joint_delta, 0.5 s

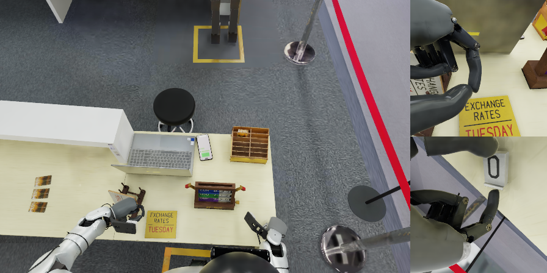R joints 3 4 5 -88 76 25 39, 321 -247 21, 6 2 -100, 65 -76 2, 42, tips 71 86 126, 68 128 145, 46 91 76, 21 106 83, 1 113 79. L joints -19 61 -49 -87 -8 -3 -35, 293 324 207, -20 -59 -78, -91 41 -7, 0, tips 58 -117 75, 55 -127 120, 32 -104 59, 13 -114 66, -8 -116 61. Camera 71 36 1385, 47 3 -88, 6 -100 0

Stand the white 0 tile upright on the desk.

R505427567443538582446504t500501500i500500500 Lt500500500i500500500
